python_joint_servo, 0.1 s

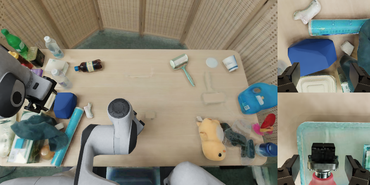R joints -36 -42 95 -155 69 135 88, 254 27 66, 0 0 -100, -75 67 0, 58. L joints 2 -36 12 -159 9 122 70, 325 333 245, -1 1 -100, -95 30 1, 63. Camera 114 -36 884, 36 0 -93, 1 -100 0
right.servo_j([-0.624, -0.729, 1.664, -2.702, 1.199, 2.348, 1.529])
right.gripper.move(0.058)
left.servo_j([0.034, -0.633, 0.213, -2.767, 0.155, 2.130, 1.220])
left.gripper.move(0.063)

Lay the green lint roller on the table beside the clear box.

right.servo_j([-0.591, -0.735, 1.617, -2.707, 1.170, 2.326, 1.543])
